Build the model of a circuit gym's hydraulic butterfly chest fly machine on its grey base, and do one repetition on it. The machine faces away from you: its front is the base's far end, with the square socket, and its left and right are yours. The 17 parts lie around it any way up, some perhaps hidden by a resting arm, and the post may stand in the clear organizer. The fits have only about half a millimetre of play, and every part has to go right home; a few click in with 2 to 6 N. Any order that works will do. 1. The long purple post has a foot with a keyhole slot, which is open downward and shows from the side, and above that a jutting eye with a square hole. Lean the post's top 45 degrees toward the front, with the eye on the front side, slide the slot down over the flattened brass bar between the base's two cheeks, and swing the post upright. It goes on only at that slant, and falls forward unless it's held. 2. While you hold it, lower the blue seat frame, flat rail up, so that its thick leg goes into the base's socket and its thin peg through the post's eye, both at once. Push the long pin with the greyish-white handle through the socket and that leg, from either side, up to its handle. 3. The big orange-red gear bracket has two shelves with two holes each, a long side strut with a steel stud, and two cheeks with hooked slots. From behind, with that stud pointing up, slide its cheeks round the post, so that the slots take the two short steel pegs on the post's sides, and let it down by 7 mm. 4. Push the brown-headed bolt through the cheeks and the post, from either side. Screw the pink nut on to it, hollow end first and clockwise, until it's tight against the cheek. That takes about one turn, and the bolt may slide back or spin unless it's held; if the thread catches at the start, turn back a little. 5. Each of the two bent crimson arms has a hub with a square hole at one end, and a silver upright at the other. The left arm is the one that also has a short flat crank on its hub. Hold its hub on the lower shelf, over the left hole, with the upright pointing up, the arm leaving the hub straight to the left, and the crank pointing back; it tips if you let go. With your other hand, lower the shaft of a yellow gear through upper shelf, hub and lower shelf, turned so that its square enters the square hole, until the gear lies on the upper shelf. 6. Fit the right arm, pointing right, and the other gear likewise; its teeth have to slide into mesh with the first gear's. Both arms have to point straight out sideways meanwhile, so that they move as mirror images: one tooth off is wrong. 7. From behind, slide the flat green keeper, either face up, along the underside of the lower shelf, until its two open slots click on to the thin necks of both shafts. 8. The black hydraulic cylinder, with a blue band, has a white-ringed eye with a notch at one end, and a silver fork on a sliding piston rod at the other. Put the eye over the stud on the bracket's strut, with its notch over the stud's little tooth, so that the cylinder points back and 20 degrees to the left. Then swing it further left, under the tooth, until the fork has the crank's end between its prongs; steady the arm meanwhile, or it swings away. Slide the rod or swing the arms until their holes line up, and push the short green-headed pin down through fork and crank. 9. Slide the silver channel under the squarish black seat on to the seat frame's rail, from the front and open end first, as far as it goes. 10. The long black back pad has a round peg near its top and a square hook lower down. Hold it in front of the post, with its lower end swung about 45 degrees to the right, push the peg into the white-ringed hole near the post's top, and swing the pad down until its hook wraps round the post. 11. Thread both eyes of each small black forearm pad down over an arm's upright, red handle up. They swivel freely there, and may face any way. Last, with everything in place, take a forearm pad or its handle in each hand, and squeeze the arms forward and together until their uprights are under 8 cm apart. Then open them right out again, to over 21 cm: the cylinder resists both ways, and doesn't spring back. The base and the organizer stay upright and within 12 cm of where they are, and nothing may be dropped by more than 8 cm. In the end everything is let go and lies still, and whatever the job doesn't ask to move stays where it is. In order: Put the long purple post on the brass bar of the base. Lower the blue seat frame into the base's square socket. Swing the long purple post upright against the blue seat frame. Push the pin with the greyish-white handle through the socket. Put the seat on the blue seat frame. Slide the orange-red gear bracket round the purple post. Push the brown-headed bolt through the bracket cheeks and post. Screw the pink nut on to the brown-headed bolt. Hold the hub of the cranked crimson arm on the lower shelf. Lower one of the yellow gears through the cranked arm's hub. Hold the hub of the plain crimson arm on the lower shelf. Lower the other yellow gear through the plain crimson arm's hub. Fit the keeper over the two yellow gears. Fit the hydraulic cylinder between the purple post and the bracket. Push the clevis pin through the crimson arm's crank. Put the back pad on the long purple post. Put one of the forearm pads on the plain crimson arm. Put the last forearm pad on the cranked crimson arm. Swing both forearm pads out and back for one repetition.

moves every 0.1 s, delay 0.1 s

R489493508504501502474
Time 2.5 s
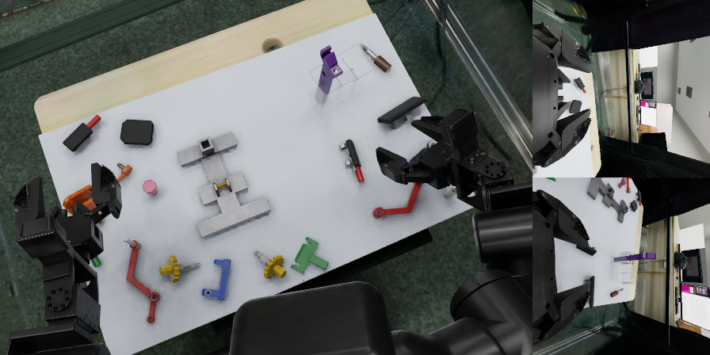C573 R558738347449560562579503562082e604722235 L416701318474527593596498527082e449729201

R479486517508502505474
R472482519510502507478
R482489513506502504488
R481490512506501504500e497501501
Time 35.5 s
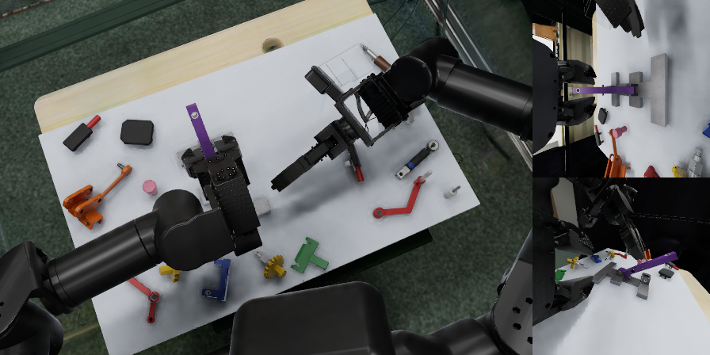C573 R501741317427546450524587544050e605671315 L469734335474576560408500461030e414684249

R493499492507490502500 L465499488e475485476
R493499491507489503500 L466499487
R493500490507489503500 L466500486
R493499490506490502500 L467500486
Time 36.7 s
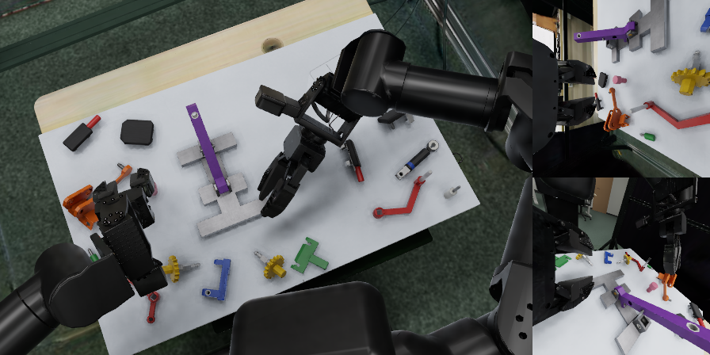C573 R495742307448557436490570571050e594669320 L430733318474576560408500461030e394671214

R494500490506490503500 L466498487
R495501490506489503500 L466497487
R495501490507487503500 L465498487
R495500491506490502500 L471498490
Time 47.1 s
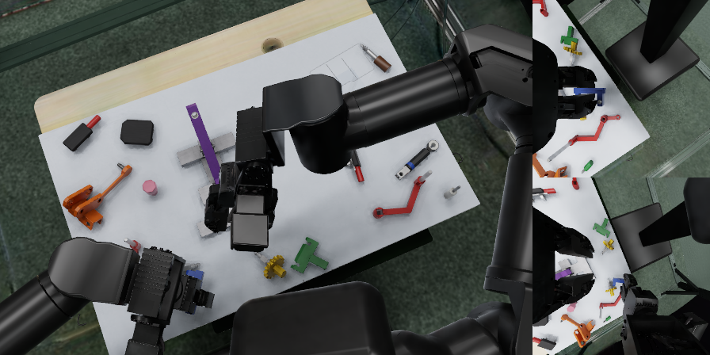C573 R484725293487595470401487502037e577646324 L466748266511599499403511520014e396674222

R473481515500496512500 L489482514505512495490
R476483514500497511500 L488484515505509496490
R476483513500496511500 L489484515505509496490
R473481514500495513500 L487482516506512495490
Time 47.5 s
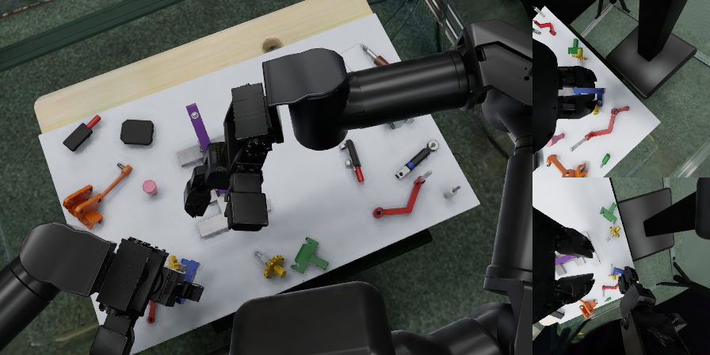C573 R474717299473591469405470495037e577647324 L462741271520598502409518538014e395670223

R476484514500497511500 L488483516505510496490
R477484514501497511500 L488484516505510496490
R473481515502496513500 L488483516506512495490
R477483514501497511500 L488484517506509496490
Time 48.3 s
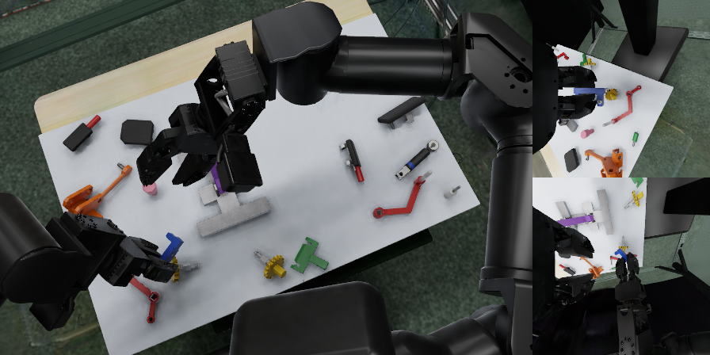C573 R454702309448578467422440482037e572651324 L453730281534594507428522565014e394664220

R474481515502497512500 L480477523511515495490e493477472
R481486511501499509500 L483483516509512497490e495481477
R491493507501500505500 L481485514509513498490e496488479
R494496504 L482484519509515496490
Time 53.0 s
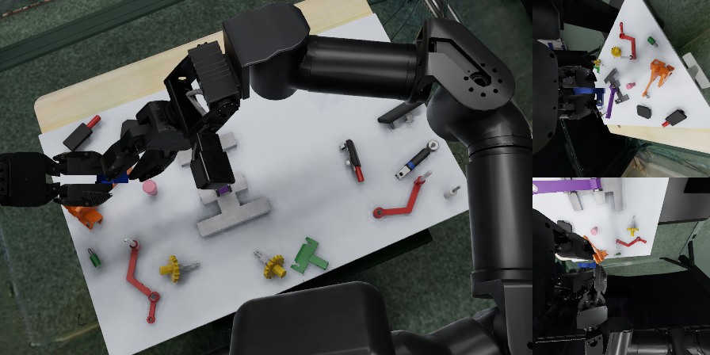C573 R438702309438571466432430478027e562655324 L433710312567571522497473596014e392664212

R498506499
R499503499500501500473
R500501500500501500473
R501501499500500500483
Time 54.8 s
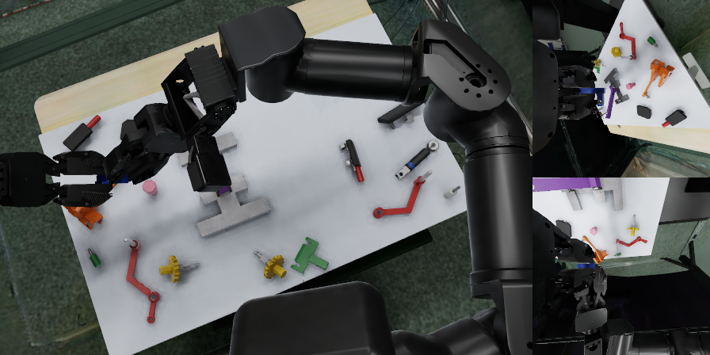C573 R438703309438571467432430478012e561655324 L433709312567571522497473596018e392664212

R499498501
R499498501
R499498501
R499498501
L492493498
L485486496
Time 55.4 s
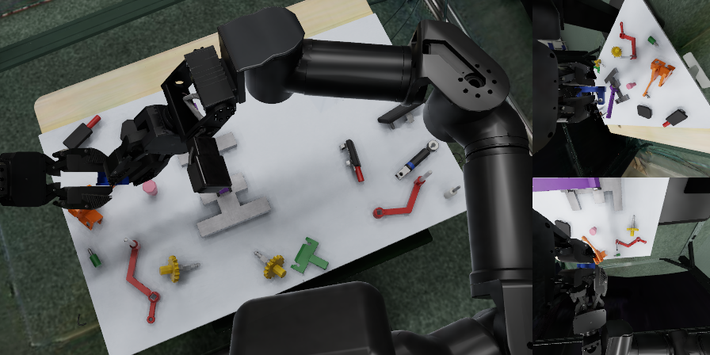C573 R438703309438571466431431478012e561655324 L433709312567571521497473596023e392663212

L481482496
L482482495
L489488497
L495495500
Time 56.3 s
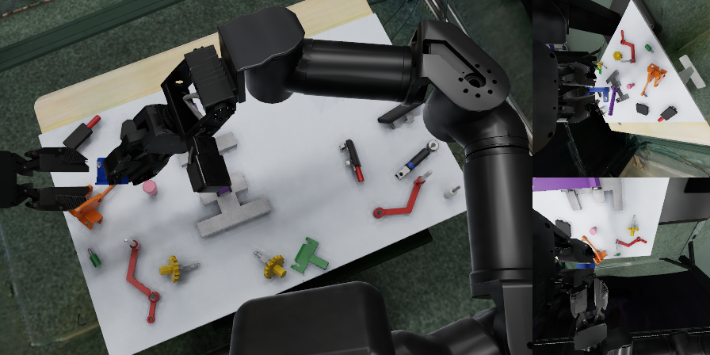C573 R438703309438571466432430478012e562656324 L426702310567571522497473596023e392661210

R516501506496510511490 L508499503492486497520
R523505504494511511490 L510499502491485496515
R521503498494510511490 L511500502491485496506
R521502500494509512490 L511501502491485496500
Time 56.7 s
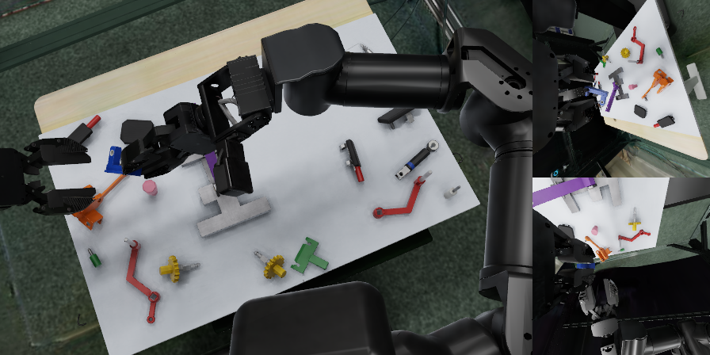C573 R443703313424559473441420492012e577660324 L429702312566570527477484596042e392660208

R521503500494509512490 L511500502491485495500
R521504502493509512490 L510500503491485495500
R521503501493508512490 L510499503492485495500
R522504503493509512490 L511498503492485495500
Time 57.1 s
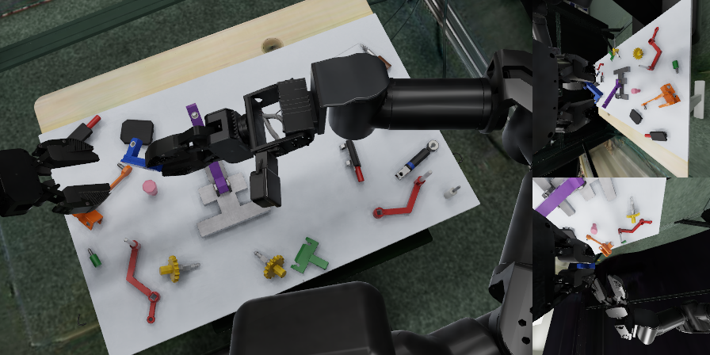C573 R452703316411541481457410508012e594666320 L433702313565569533455499589043e392659207

R521503502492509512490 L511498503492486494500
R521504501492508513490 L511498504492486494500
R521504502493507513490 L511499503491485494500
R522506503492507512490 L512498503492486493500
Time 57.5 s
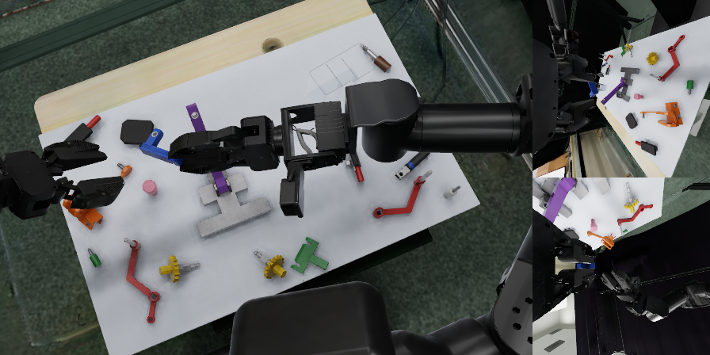C573 R460702319403521490478405522012e606671314 L437702315562567540436514576043e392658208

R521505503492507513490 L511498503492486493500
R521505502492506513490 L510499503492486493500
R521505502491505513490 L511499503492486492500
R522506505492506513490 L511500503492486492500
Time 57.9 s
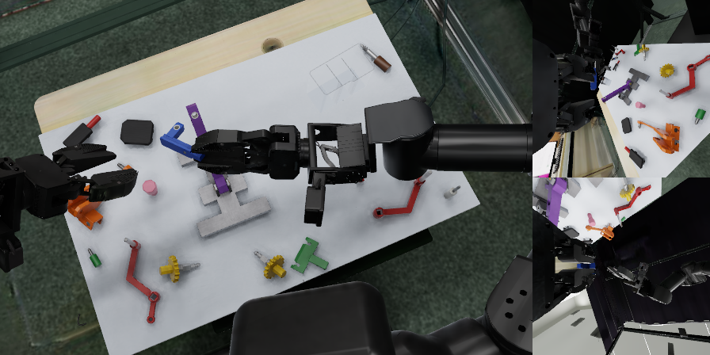C573 R469702322400499499500406534012e613675309 L442701317560566545424529558043e392658210

R522507506492506513490 L510501503492486492500
R520506504492505513490 L510500503492486491500
R519506504493504512490 L511501503491486491500
R512506502495502507490 L511501503492486491500
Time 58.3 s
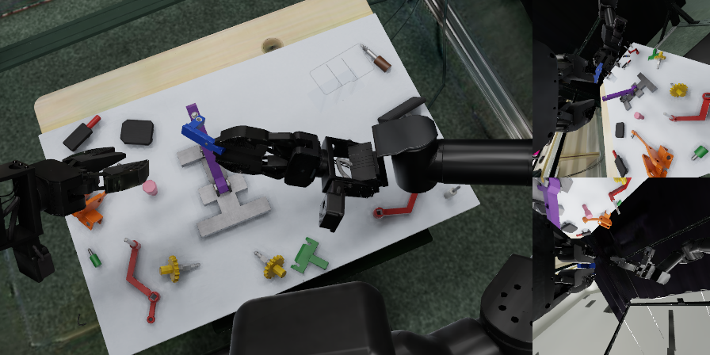C573 R477702325403479508522412543012e615679306 L446700319558564551418545537043e392659211

R505505500498501502490 L511502502492486490500
R501501499 L510503501492486490500
R500501498 L511504501492487490500
R500501498 L511504501492487490500
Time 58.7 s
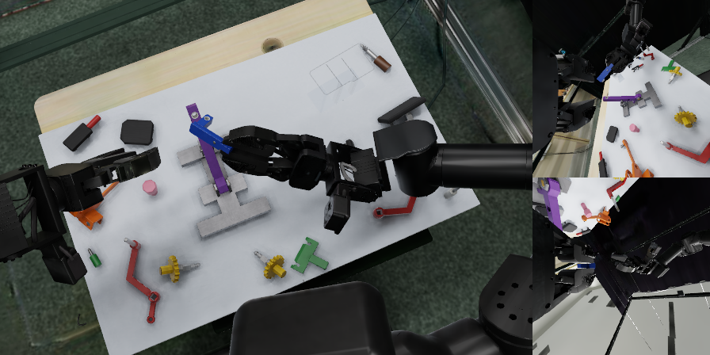C573 R479703326404476511527415545012e615680305 L449699321555561556420557517043e392660210

R500501498 L511504502492487490500
R500501498 L511503501492487490500
L511503501492487489500
L511504501493487489500
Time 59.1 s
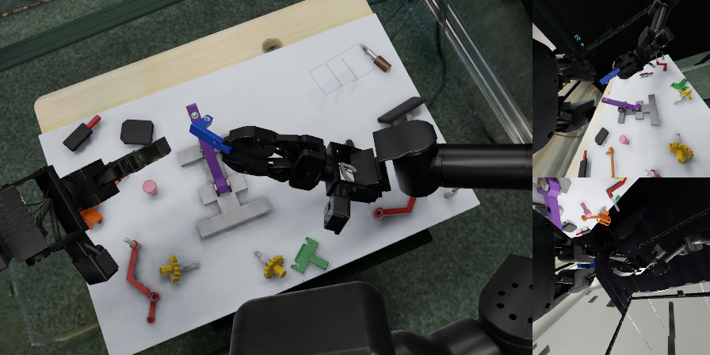C573 R479703326404476511527415545012e615681305 L454699323553559562430571492043e392662207

L511505501493487489500
L512504500493487489500
L511503500493487489500
L511503500493489489500
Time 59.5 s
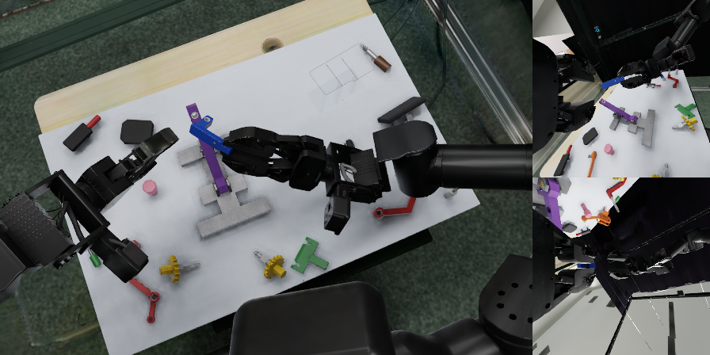C573 R479703325404476511527415545012e615681305 L458699325549556567447580473043e392663205

L509504500495491491500
L508504500496493493500
L506503498497497496500
L505502499497497496500e501507500
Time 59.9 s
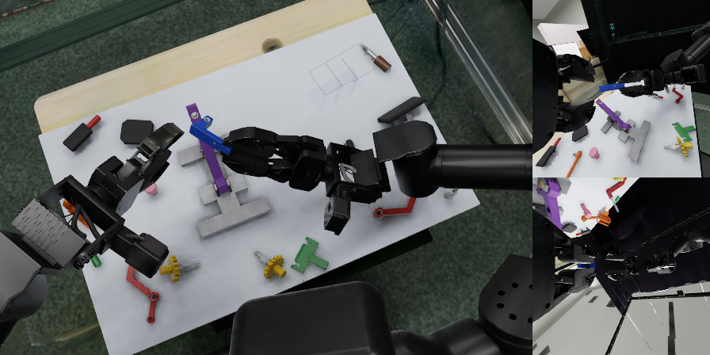C573 R479703325404476511527415545012e615681305 L461699326547554570460584462043e392664204

L506502500497494494500e501508500
L508501500497493493500
L506501499498496496500
L505500499499499498500
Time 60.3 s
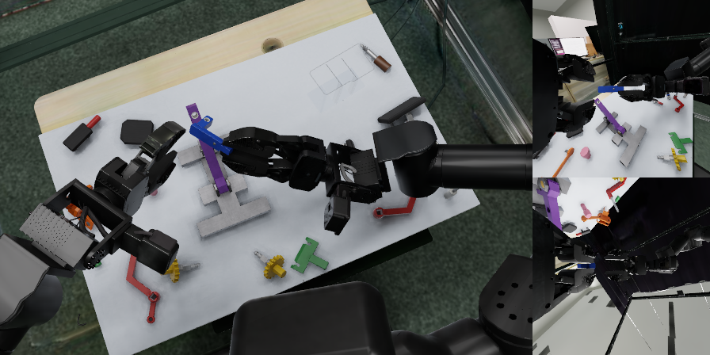C573 R479703325404476511527415545012e615681305 L463700326545553572471585456043e392666204

L503501500499499498500
L502501500
L502500499
L502500499
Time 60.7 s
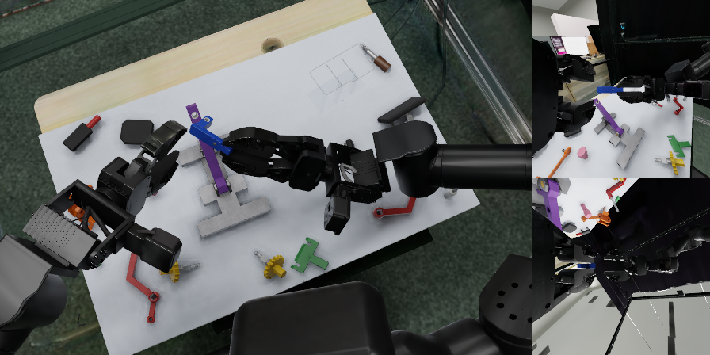C573 R479703325404476511527415545012e615681305 L463700326545553572473585455043e392667205

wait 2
L505505506500500499491
L508509512500500499491
L508511512500501500493
L506509510
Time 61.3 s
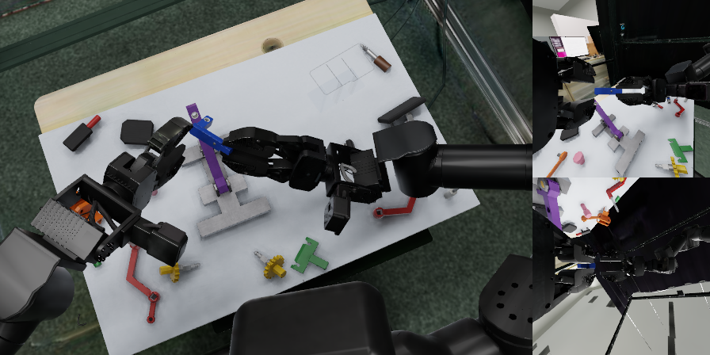C573 R479703325404476511527415545012e615681305 L465701329546552572474585455036e393669208

L503506506
L503506504
L503506504
L503506504
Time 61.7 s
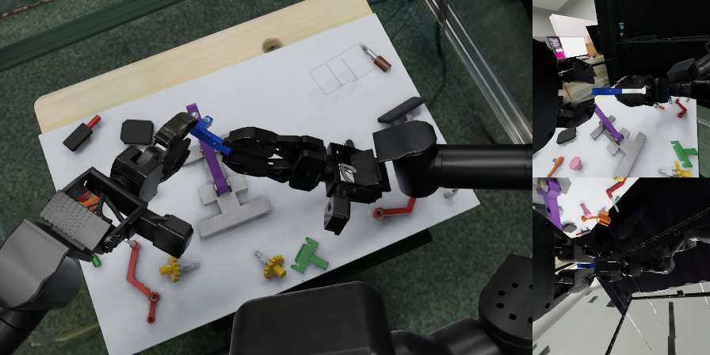C573 R479703325404476511527415545012e615681305 L467703332546552572473585456034e393670212

L503506505
L503506505
L503506505
L501505503
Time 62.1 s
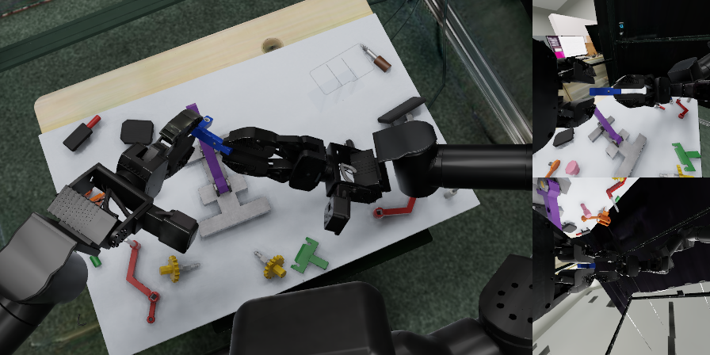C573 R479703325404476511527415545012e615681305 L468704334546552572473585456034e394672214

L500503501500500500465
L500502500500500500465
L500502499499500500476
L500501499499500500481
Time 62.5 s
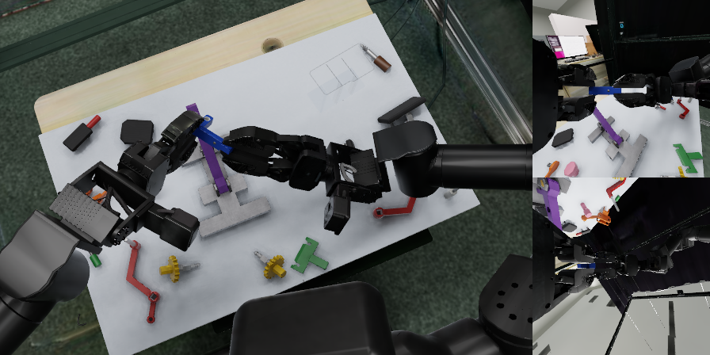C573 R479703325404475511527415545012e615681305 L469705335546552572473585455019e394672215

L500501500500500500481
L500501500500500500481
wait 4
R500500500500500500514
R500500500500500500511
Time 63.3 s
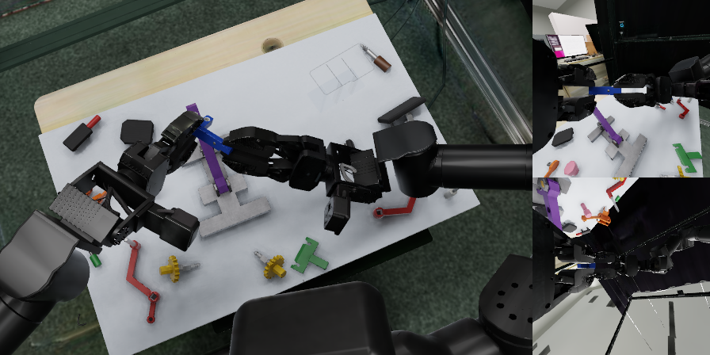C573 R479703325404476511527415545012e615681305 L469705335546552571473585455019e394672215

R500499500500500501509
hold
R501501502
R501501503
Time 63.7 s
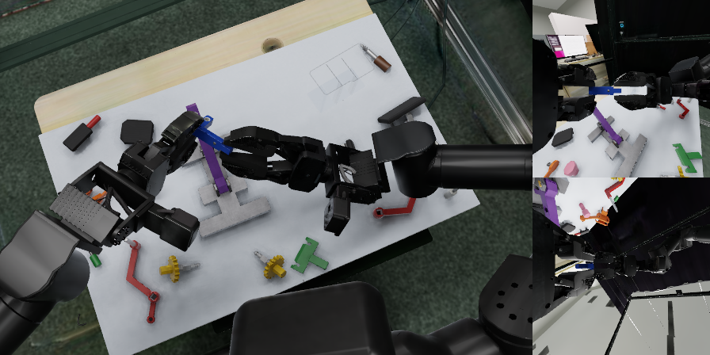C573 R479703325404475510527415545022e615681305 L469705335546552572473585455019e394672215

R501501502
R508502501
R516504500
R518505501
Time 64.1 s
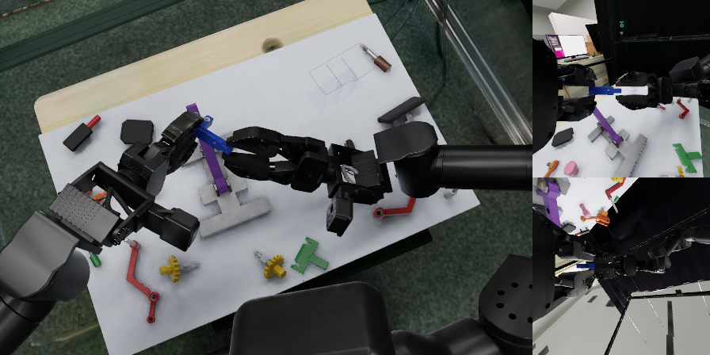C573 R481704324404475510527415545022e616680304 L469705335546552572473585455020e394672215

R515504500
R512503500
R510503501
R508502501
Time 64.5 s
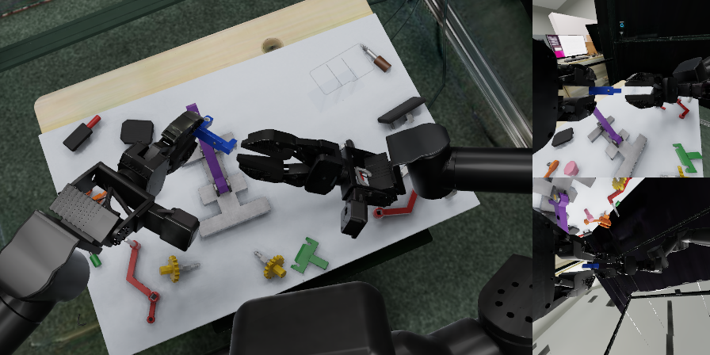C573 R486705324404475510527415545022e619679302 L469705335546552572473585455020e394672215

R507502501
R507503502
R507502502
R507502502
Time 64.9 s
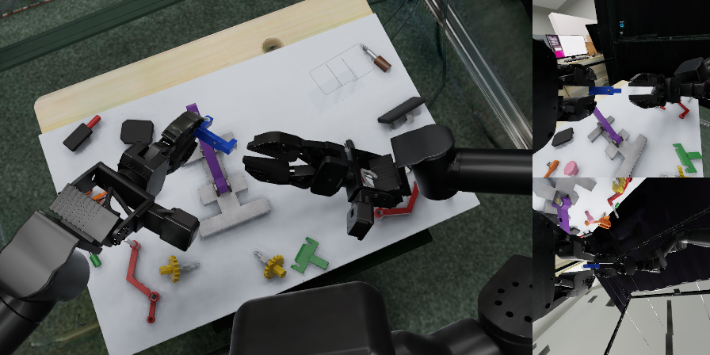C573 R489706323404475510527415545022e620678301 L469705335546552572473585455020e394672215

R505502502
R504502502
R503501503
R502501503
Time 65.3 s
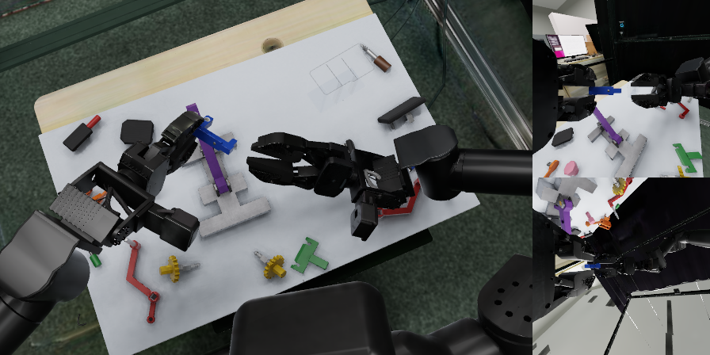C573 R491706323404475510527415545022e621678301 L469705335546552572473585455020e394672215

R501500503
R501500503
R501500503
R501500503
R501500503
R501500502
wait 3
R498503502502501495535 L491501488498500500490
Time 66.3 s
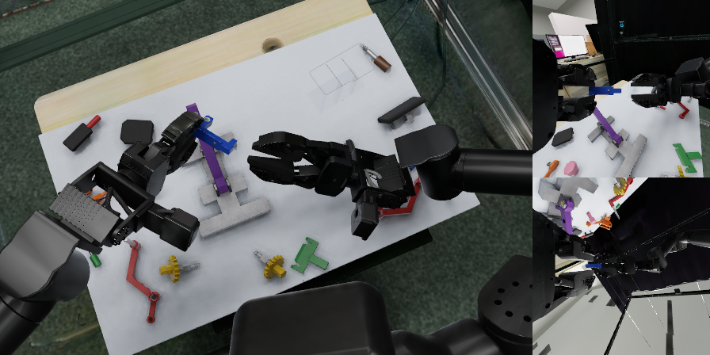C573 R491706324404475510527415545022e621677301 L469705335546552572473585455020e394672214

R495506503504502489535 L481502477497500501490
R495503502505503490526 L478501476497499502490
R495501500506502490510 L479500475497499501490
R494504500506501489500 L478501473496500501490
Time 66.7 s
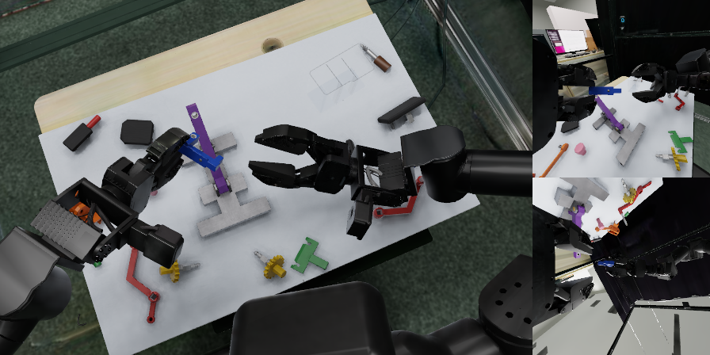C573 R490709325402488513516409539055e624674300 L462707326546556569472583451020e393668205

R494501501506501490500 L478501476496499501490
R494502500505501490500 L479500476497499501490
R494502501506501489500 L478500473497500501490
R494502501506501490500 L478500475497500501490
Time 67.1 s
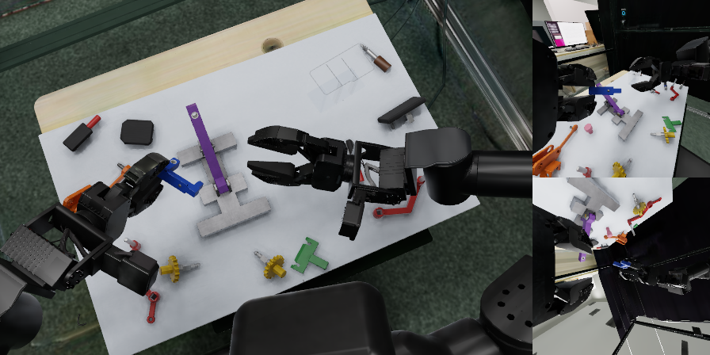C573 R488712326401501514503406533056e625672299 L455708316545560566472580447020e392663195

R494502501506501489500 L478500476497499502490
R493504501507500487500 L476501475496499502490
R494501501505500491500 L483500480497499501490
R494501502505499490500 L489499490
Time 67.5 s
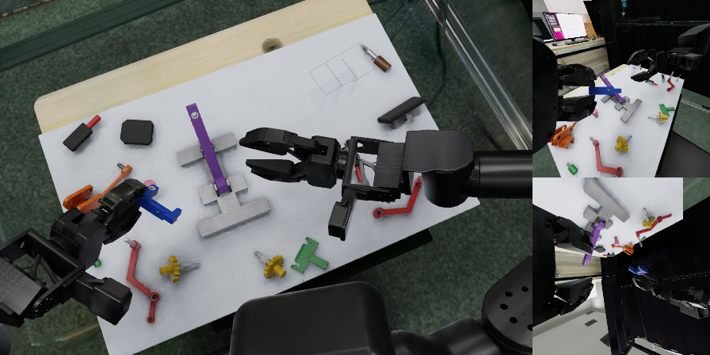C573 R485715327403519517485404523056e625670299 L445709304543565562470576442020e394658183

R493506502507499485500 L495498494
R491503503509498484500 L498498497
R490503501508497484500
R491504503507497484500
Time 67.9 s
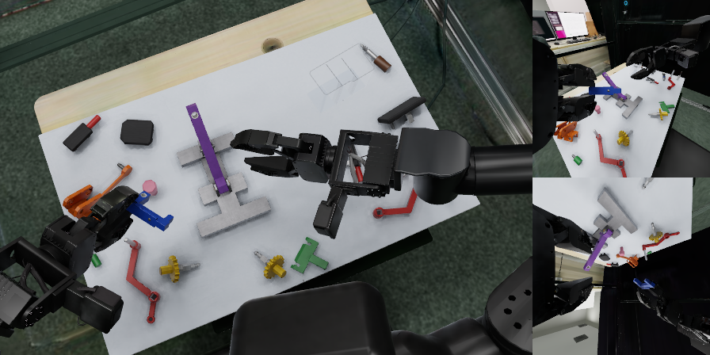C573 R483719328410539518463408513056e623669302 L443709302543566562470575441020e395656180

R491504502507497484500
R491504503507497484500
R491504503507496484500
R491505504506495484500
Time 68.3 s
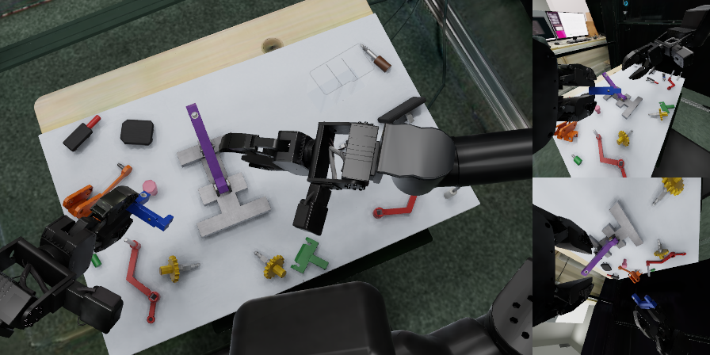C573 R480722328421559519440420502056e615668309 L443709302543565562470575441020e395656180

R492506505506495484500
R492506505506494484500
R493507505505494483500
R493507506504494483500e468496516
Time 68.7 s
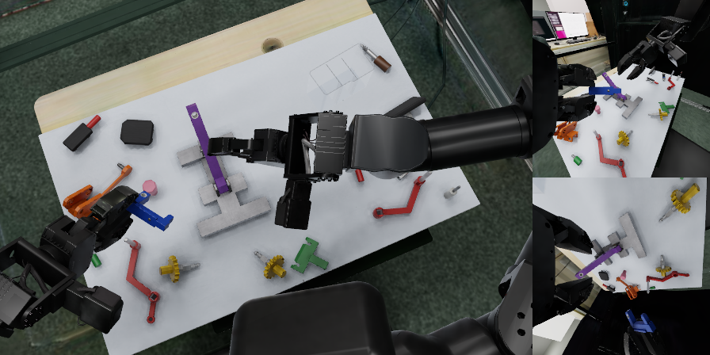C573 R477726330437575519423437491056e604666316 L443709302543565562470575441020e395656180

R492506506504494484500e466496514
R492506506503494484500
R492506506503493483500
R493507507503493483500
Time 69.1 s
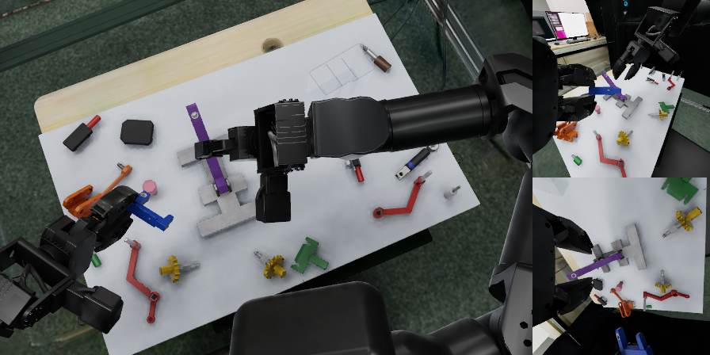C573 R475730331456588517411459480056e590664322 L443709302543565562470575441020e395656180

R493506507502493484500
R496503505501496491500
R496503506501496492500
R497506504500495489500
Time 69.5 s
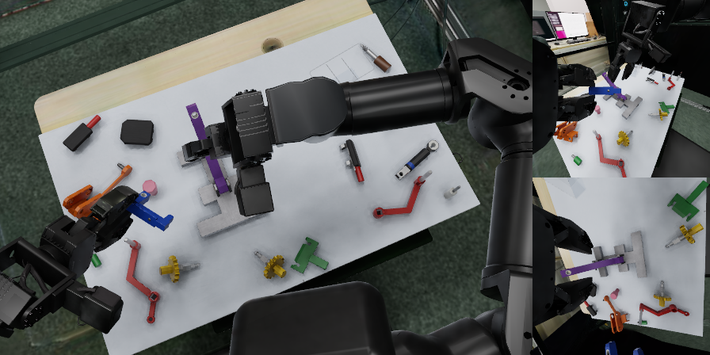C573 R472732332472595516407477471056e576660324 L443709302543565562470575441020e395656180

R495504504501495490500
R498502505501498494500
R498502503500498494500
R498503503500496492500
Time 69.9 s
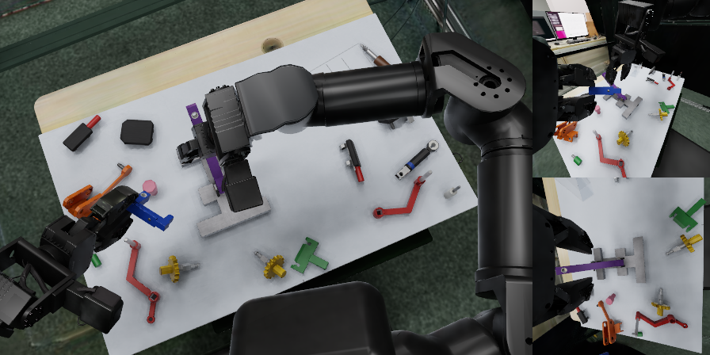C573 R471734333483597515407489466056e567658324 L443709302543565562470575441020e395656180

R496503503500495491500
R498503504500498494500
R499501503500499497500
R501501502500499497500
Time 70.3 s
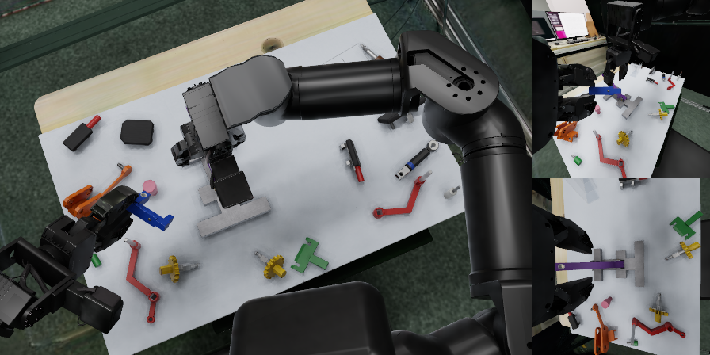C573 R470735333491599514408497461056e560657324 L443709302543565562470575441020e395656180

hold
hold
hold
hold
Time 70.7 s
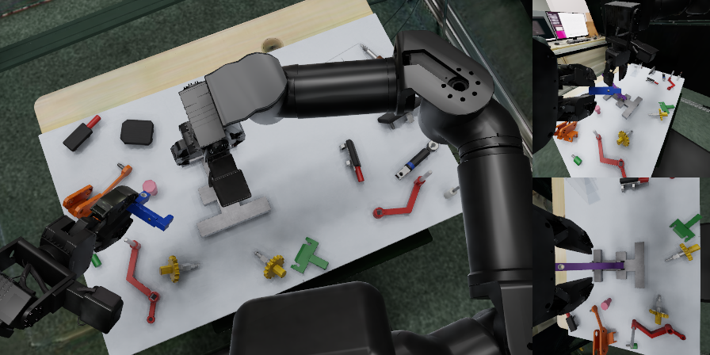C573 R470736333493599514408499461056e558657324 L443709302543565562470575441020e395656180

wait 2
R499509502500500500478
R498515503500499500478
R499518502500499500483
R499514502500500500493
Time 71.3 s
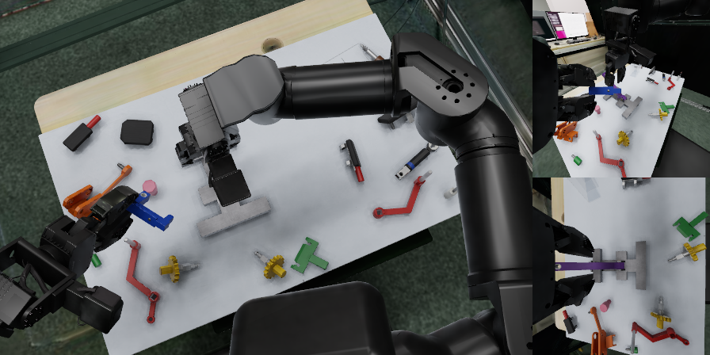C573 R470739334493599514408499460039e557658323 L443709302543565562470575441020e395656180

R499511501
R499509501
R500508500
R500505500
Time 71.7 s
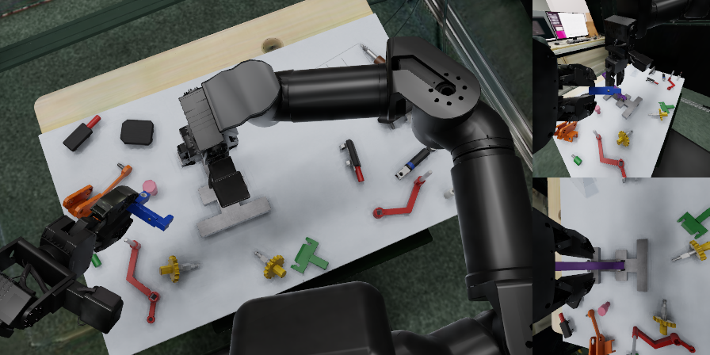C573 R469743335493599515408499460035e556660323 L443709302543565562470575441020e395656180

R499504500
R499505501
R500507500
R500507500
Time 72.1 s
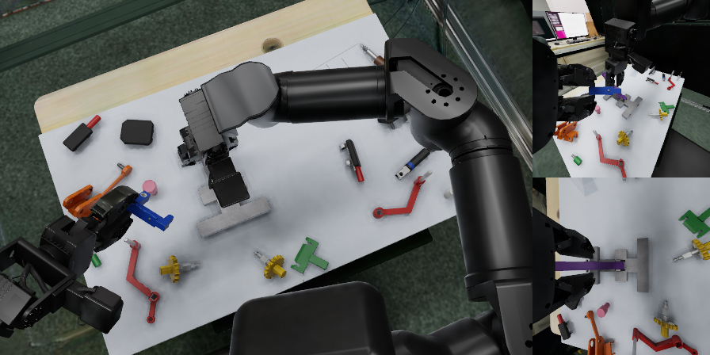C573 R469745335493599515408499460035e556660323 L443709302543565562470575441020e395656180

R500504500500500500466
R500502500500500500466
R500501500500500500476
R500501500500500500482
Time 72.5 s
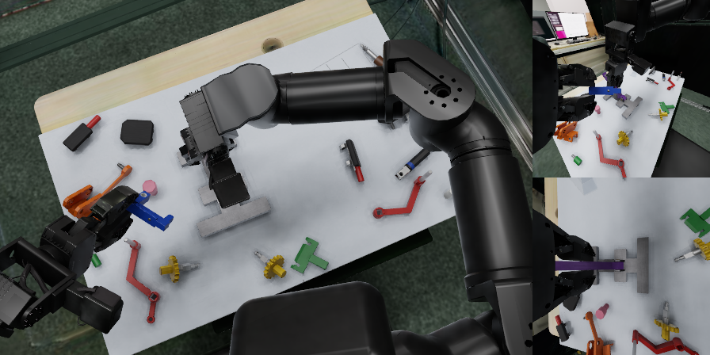C573 R469746335493599514408500460020e556661323 L443709302543565562470575441020e395656180

R500501500500500500481
R500501500500500500481
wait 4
R501501499
R501502498500501499490
R502499497505501501490
R502497495509500503490
R503495493511500504490
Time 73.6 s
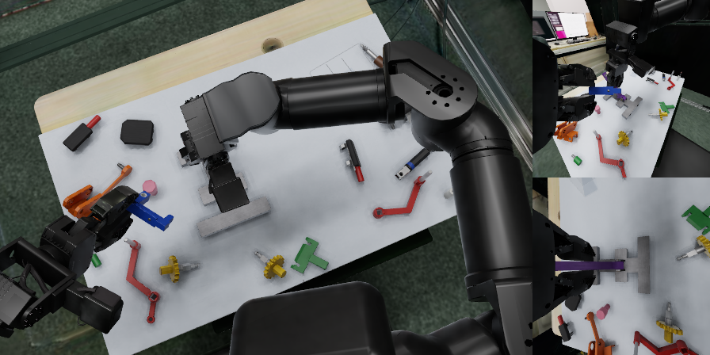C573 R469746335492598520408500461020e557661323 L443709302543565562470575441020e395656180

R503495493511500504490
R503495493510499504490
R503495493510499504490
R503496493510500504490
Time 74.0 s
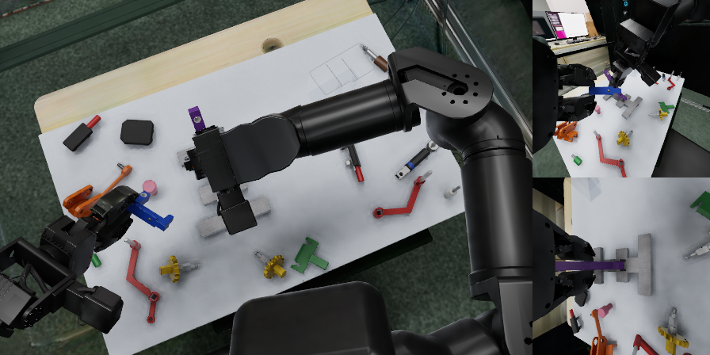C573 R470743334485592536408500461020e562662324 L443709302543565562470575441020e395656180

R503496493510500504490
R503496492510500504490
R504496492510500504490
R504497492510499504490
